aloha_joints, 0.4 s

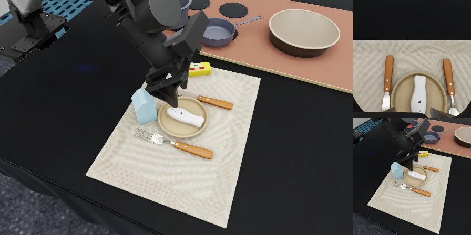R joints -15 144 138 -45 -11 -13, 588 -133 74, 64 3 -77, 5 -100 0, 57. Camera 731 -447 468, -25 52 -82, 92 40 -2
[-0.260, 2.515, 2.402, -0.786, -0.196, -0.236, 0.77]

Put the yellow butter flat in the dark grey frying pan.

[-0.182, 2.309, 2.137, -0.717, -0.339, -0.389, 0.77]
